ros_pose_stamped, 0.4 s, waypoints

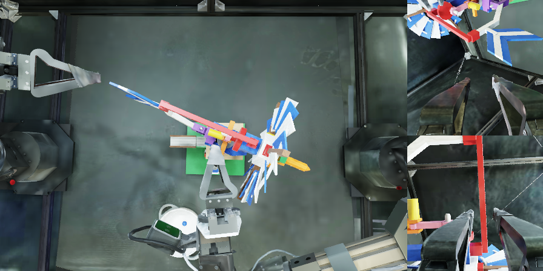R 12 -15 305, 99 13 1, 0 -3 100, 22. L 112 163 361, 1 -81 -58, 31 56 -77, 25. Camera 2 -4 694, 9 2 -100, 1 -100 -2
right_pose: {position: {x: 0.0116, y: -0.0154, z: 0.3049}, orientation: {x: 0.472, y: 0.523, z: 0.541, w: 0.460}}
right_gripper: {position: 0.0215}
left_pose: {position: {x: 0.1119, y: 0.1629, z: 0.3615}, orientation: {x: 0.136, y: 0.879, z: -0.450, w: 0.074}}
left_gripper: {position: 0.0252}

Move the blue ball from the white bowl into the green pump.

right_pose: {position: {x: 0.0056, y: -0.0155, z: 0.3069}, orientation: {x: 0.474, y: 0.523, z: 0.540, w: 0.459}}
right_gripper: {position: 0.0216}
left_pose: {position: {x: 0.1123, y: 0.1631, z: 0.3617}, orientation: {x: 0.137, y: 0.880, z: -0.448, w: 0.075}}
left_gripper: {position: 0.0251}
